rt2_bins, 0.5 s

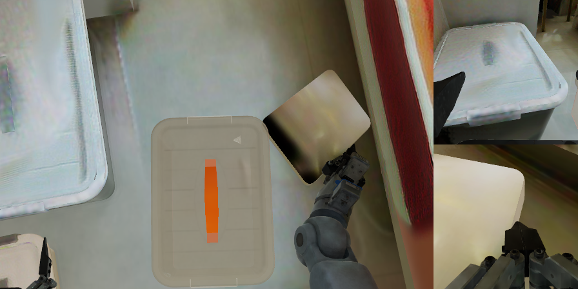R 418 -434 18, 66 -48 -57, -62 -79 -5, 0. L 302 220 386, 96 -12 -26, -13 -99 -2, 101. Camera 230 -91 1258, 19 -3 -98, -15 -99 0

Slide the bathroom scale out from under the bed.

0 124 122 126 127 128 126 255 128 128 128 128 128 128 0
